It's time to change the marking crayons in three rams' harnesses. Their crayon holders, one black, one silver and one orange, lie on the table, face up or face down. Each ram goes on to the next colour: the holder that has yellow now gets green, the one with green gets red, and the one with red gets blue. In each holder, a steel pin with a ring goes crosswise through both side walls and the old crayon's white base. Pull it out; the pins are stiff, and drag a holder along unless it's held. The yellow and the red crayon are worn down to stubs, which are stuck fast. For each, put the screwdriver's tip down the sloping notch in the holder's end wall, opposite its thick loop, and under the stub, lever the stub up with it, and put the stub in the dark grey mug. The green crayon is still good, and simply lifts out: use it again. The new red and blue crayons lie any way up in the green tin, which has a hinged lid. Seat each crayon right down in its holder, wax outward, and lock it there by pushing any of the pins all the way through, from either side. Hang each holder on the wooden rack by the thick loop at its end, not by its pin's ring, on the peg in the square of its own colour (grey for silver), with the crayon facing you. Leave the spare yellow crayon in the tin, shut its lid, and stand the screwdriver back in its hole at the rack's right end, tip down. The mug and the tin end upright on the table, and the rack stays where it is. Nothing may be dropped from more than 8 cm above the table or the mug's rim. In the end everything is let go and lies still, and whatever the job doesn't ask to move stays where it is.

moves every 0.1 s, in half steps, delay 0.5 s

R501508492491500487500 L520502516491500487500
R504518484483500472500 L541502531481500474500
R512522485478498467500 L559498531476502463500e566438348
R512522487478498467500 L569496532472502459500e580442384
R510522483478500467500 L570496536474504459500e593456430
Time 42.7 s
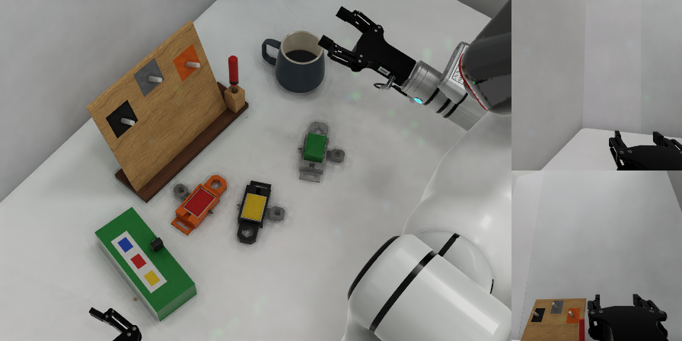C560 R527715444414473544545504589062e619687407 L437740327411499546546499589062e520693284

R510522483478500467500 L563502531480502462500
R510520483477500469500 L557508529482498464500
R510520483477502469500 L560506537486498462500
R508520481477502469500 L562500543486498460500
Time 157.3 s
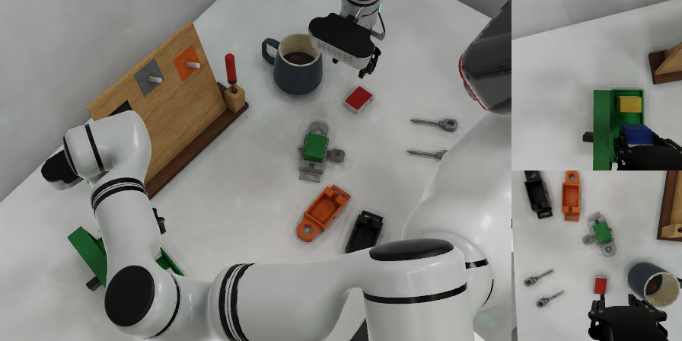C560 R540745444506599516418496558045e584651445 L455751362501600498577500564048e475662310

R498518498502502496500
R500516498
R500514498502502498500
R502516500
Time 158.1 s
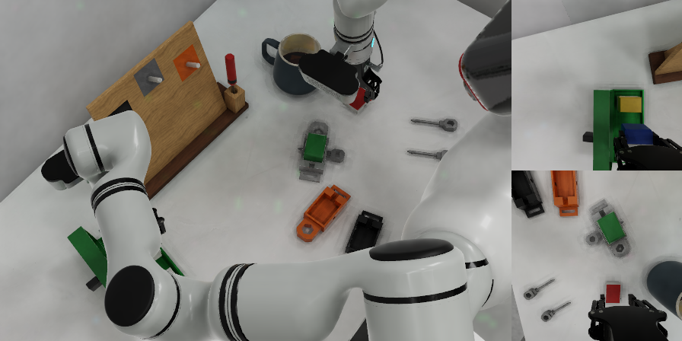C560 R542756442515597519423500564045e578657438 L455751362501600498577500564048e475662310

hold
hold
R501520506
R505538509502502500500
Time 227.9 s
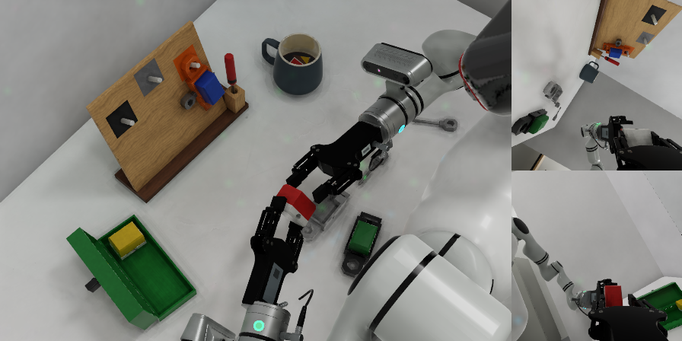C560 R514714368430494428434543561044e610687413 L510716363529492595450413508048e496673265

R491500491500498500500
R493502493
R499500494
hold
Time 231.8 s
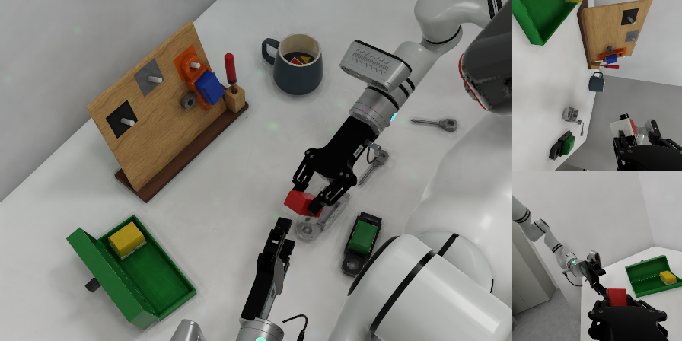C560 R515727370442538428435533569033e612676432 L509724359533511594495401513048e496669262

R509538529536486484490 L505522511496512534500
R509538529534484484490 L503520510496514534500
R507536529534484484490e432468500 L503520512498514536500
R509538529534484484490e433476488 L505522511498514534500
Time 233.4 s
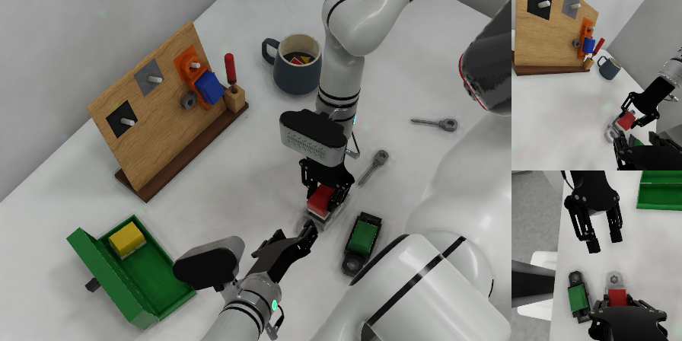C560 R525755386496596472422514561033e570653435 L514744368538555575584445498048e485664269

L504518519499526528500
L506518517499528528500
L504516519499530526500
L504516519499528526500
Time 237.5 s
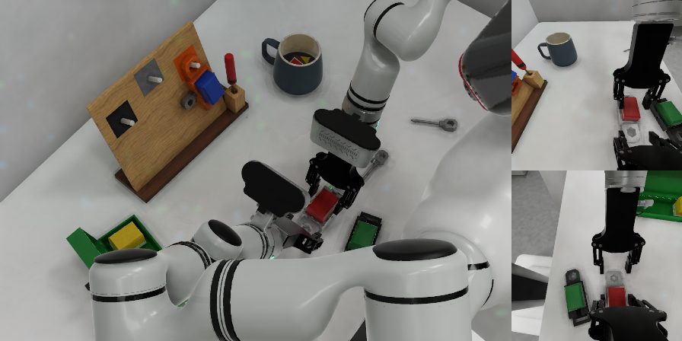C560 R527755388479594472421500561040e581654442 L517759376535582546580500440048e470653308

R550504538503526490500
R544506535503520490500
R544506535503520490500
R554506540505526491500
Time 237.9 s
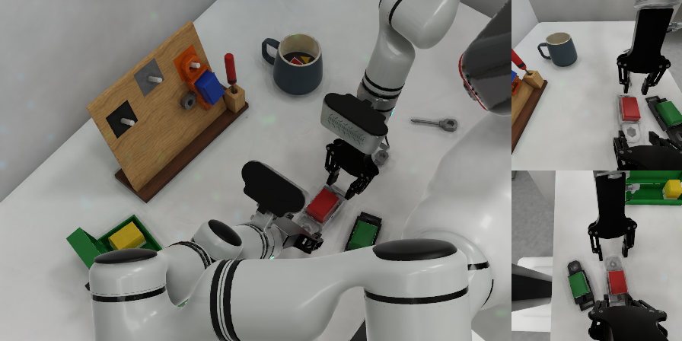C560 R535756394483595476430505571032e587652445 L517759376535582546580500440048e470653308

R546506537505520493500
R546506535503518492500
R552506540503526490500
R544506535505522491500
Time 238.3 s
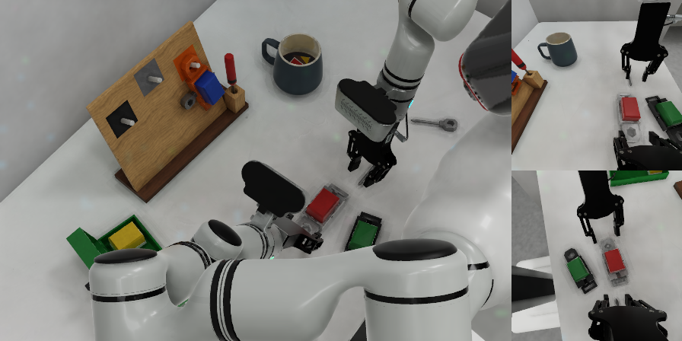C560 R544756400485597480444509582032e594652448 L517759376535582546580500440048e470653308

R542504535505522493500
R550504538505526493500
R546504535505520493500
R542504535505520494500
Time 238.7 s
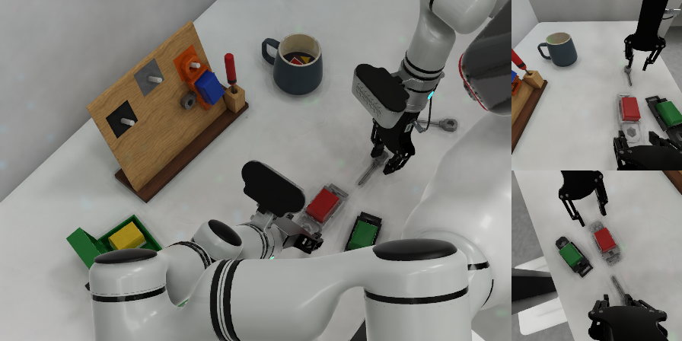C560 R554757408489598485460510591032e601651450 L517759376535582546580500440048e470653308

R550504540507528493500
R546504535507522493500
R541504533505518494500
R541504533504522496500
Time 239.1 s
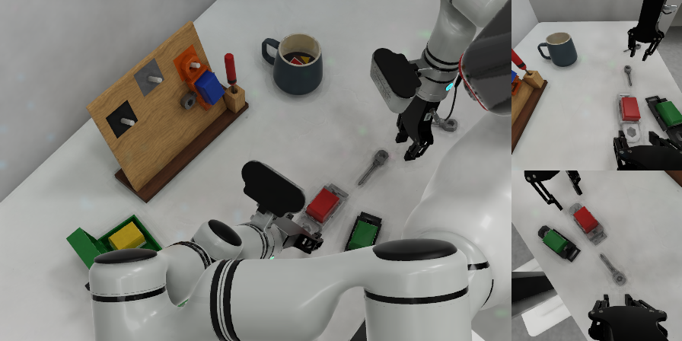C560 R564758415493599489475509597032e609650451 L517759376535582546580500440048e470653308

R539504533505520494500
R524502519504512496500
R520502516504512498500
R521502514502510498500
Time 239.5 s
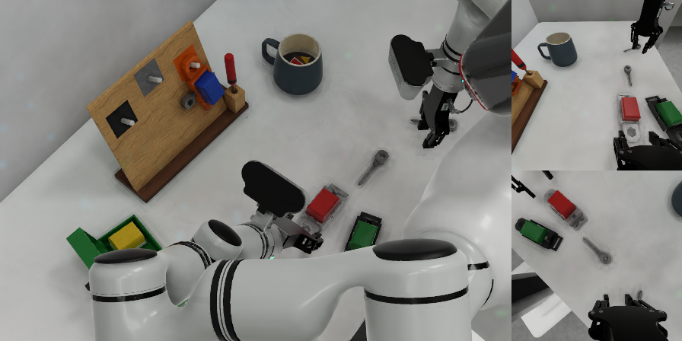C560 R573759422496600494492506600032e616648451 L517759376535582546580500440048e470653308

R518502516502510498500
R513502514502508500500
R511502511502506500500
R509500511502506498500
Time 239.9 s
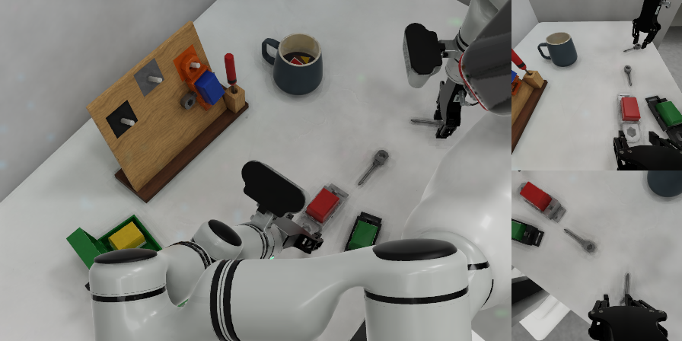C560 R579760426498600497504503600032e620647451 L517759376535582546580500440048e470653308

R509500509502506498500
R509502509502506500500
R509502509
R504500504
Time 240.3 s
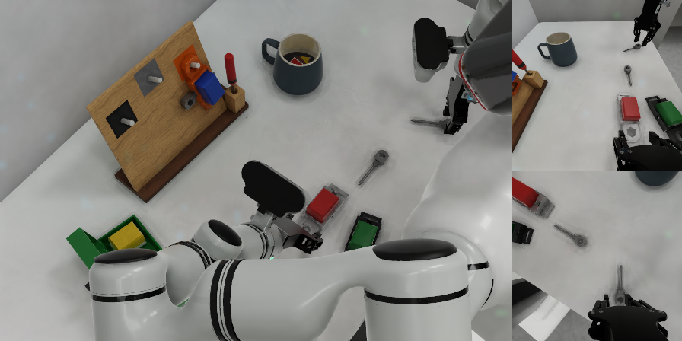C560 R583760429499600499510501599032e623646450 L517759376535582546580500440048e470653308

hold
hold
hold
hold
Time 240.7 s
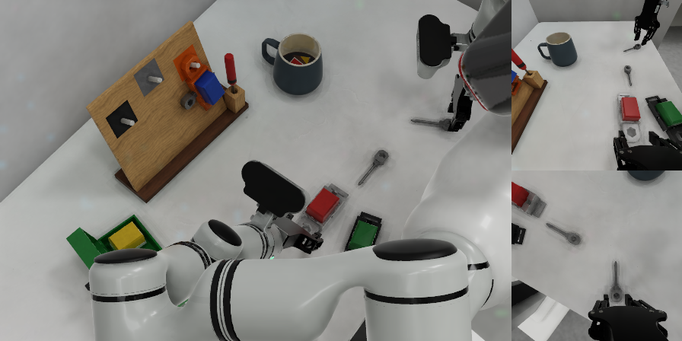C560 R585760430500600500514500599032e625646450 L517759376535582546580500440048e470653308

R498516502 L505516509
R498532502 L512530515500502500500
R500534496500502498500 L519532514
R501528494 L519528512500504500500
R500516496 L511516507
R502506498 L508504501
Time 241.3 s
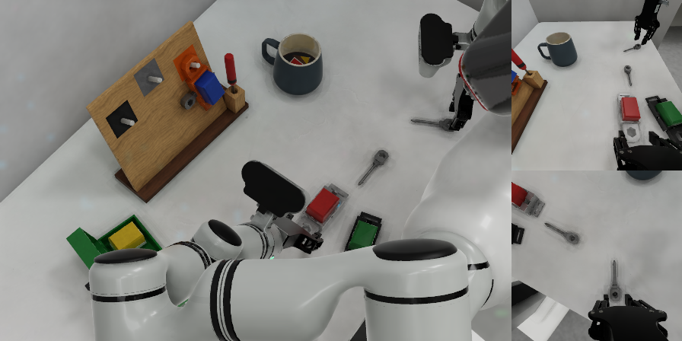C560 R585761431499600500514500599032e625647449 L517760377534582546580500440048e471654309

R500502498498500500477 L502500498500500500473
R500502496498500500477 L500500498500500500473
R500500498500500500486 L500500498500500500483
R502500500500500500490 L500500500500500500489
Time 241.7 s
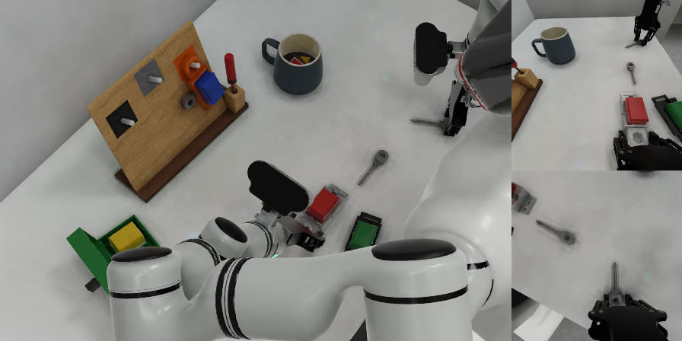C560 R585767431500600501515499599032e624650448 L520765380535582545579500438048e473659311

R502500498500500500490 L500500500500500500489
R502502498500500500490 L500500500500500500489
hold
hold
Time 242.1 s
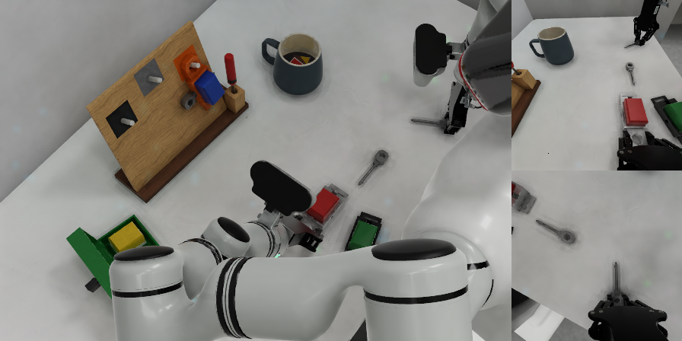C560 R584767431500600500515500599020e624651448 L520765380535582545579500438032e473659312

R500478500 L500476500
R500454500 L500452500
R494458499 L494454513
R492474497500502500490 L490468519
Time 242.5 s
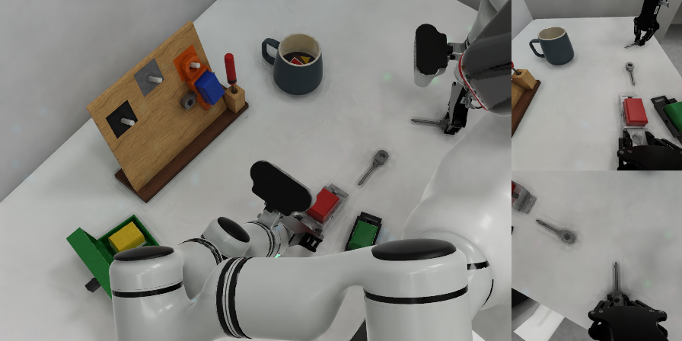C560 R585767431500600500515500599020e624650449 L520765380535582545579500438032e473658312

R477486473498508502490 L494470536
R459490453498514504490 L496468550
R461494453498510504490 L497474544
R463494456496510504490 L502488520
R458492449496514504490 L502496504
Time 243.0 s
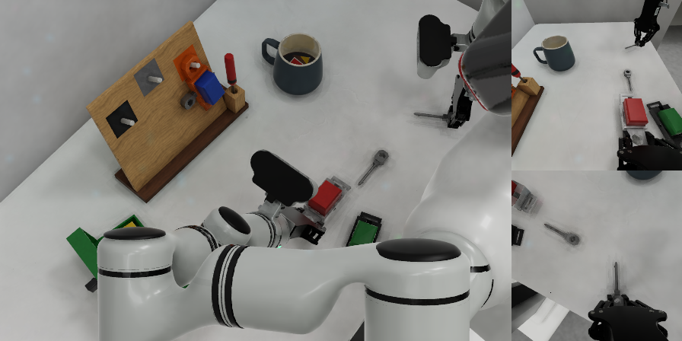C560 R584760430500600499515501599020e624648449 L520758381535582545579500438032e471651315

R448492440496514504490
R466494460498506502490
R468494460498508504490
R461494451496514504490
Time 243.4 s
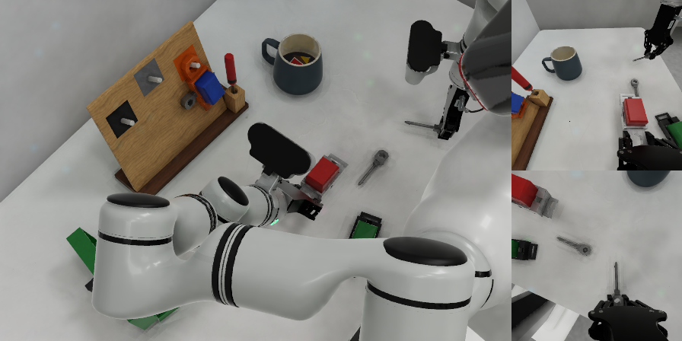C560 R578758421499600498526502597020e620652449 L519753388535582545579501438032e471647320

R449492438493514505490
R466494462498508504490
R468494462498508502490
R461494451496514502490
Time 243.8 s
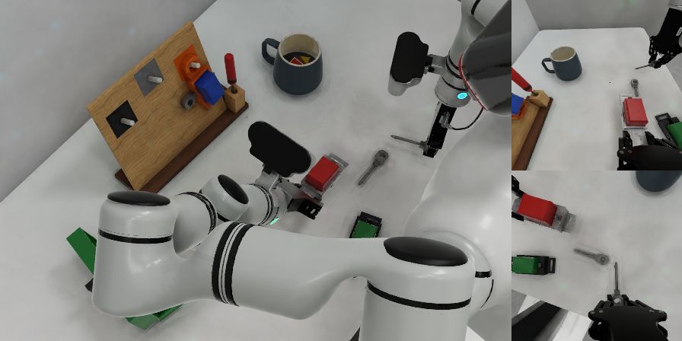C560 R571757412497600496535505594020e614659446 L519753388535582545579501438032e471647320

R449492438494514503490
R468494460498508502490
R468494460498508504490
R463494452496514502490
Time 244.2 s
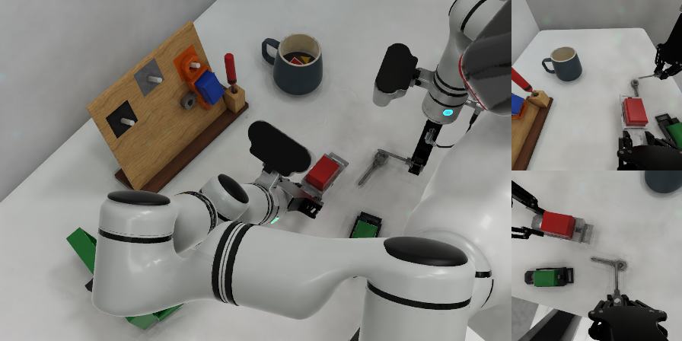C560 R564756403496600494543508590020e608665442 L519753388535582545579500438032e471647320

R456492445494512503490
R468494462496508502490
R475496471498508502490
R477496473498508502490
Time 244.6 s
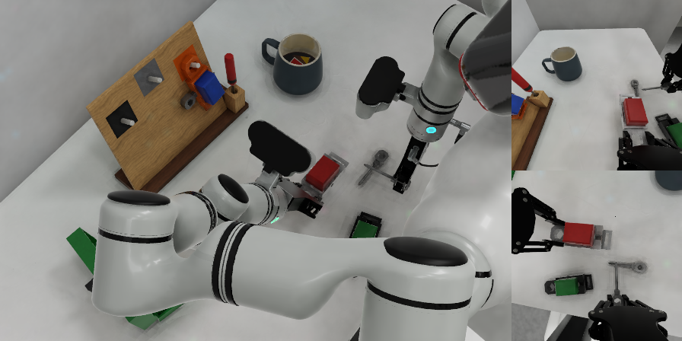C560 R557755393494599492551510586020e600670437 L519753388535582545579500438032e471647320

R479496473
R482496480498504502490
R484496484498506502490
R487498488
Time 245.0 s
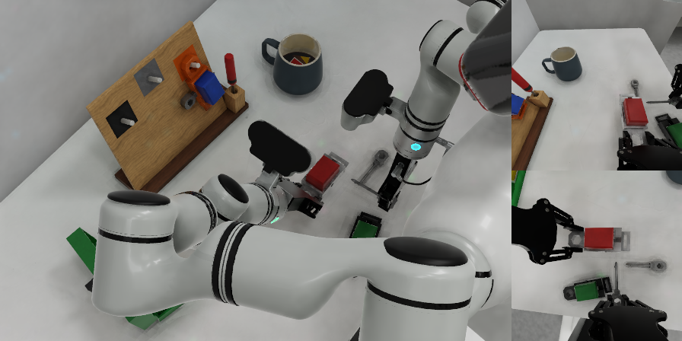C560 R551754385492599489557513581020e595674432 L519753388535582545579500438032e471647320

R489498493
R489498495500502500490
R488498501
R488498503e487488509
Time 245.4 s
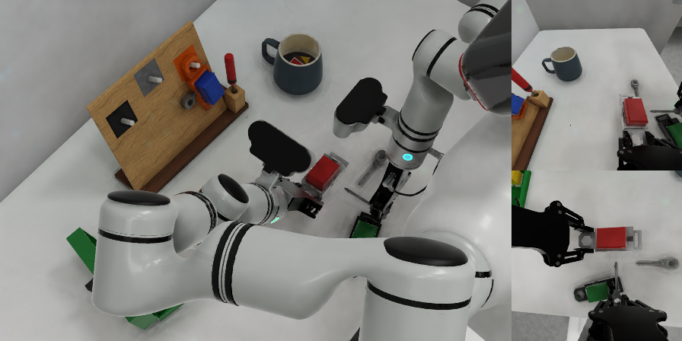C560 R547754380491599488560515579020e592675429 L519753388535582545579500438032e471647320

R489498505e489488511
R493498507
R498500504
hold
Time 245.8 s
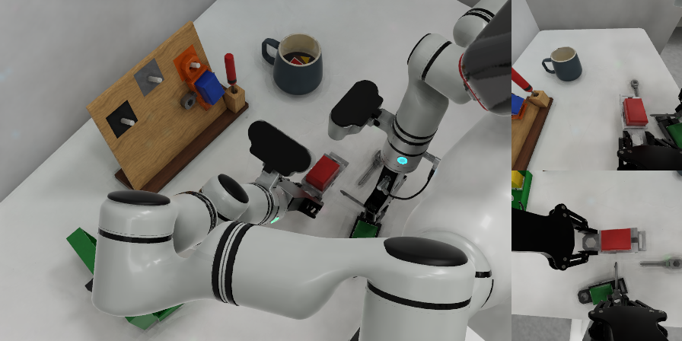C560 R546754379491599488561515578020e590675428 L519753388535582545579500438032e471647320

hold
hold
R493496505
R491494509
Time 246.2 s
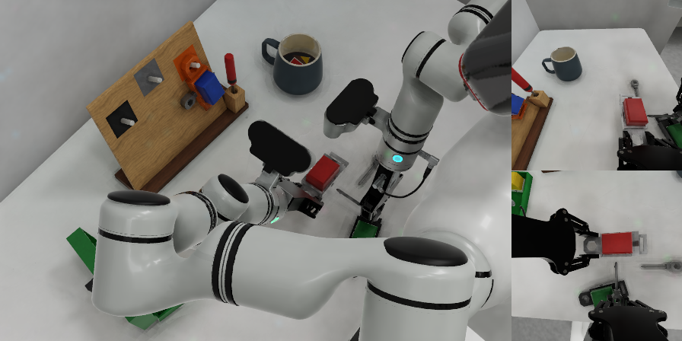C560 R544754380491599488561515578020e588674429 L519753388535582545579500438032e471647320

R495496507
R495500506
R491500507
R487500509
R487500509
R493498505
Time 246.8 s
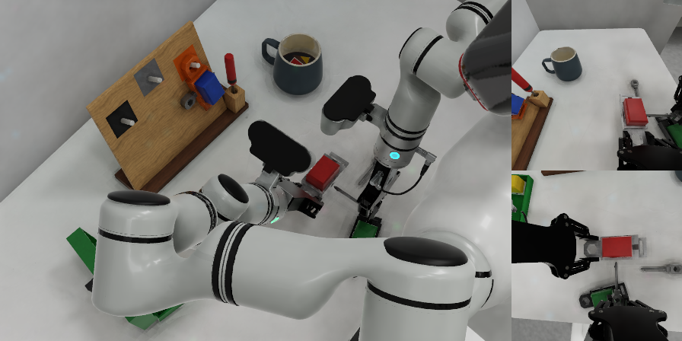C560 R543753381491599488561515578020e588673430 L519753388535582545579500438032e471647320

hold
hold
hold
R491500505502498502490
